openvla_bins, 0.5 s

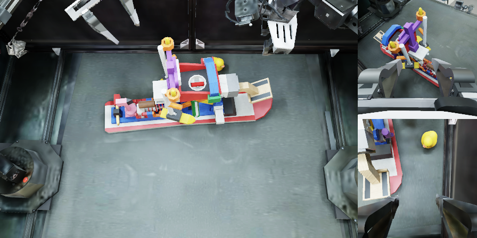R 219 -194 751, -15 27 95, 5 -96 28, 48. L -119 -196 660, 57 72 40, -77 64 -7, 52. Camera 849, -4 -35 -94

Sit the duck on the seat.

98 121 164 122 124 131 199 106 141 125 160 113 134 221
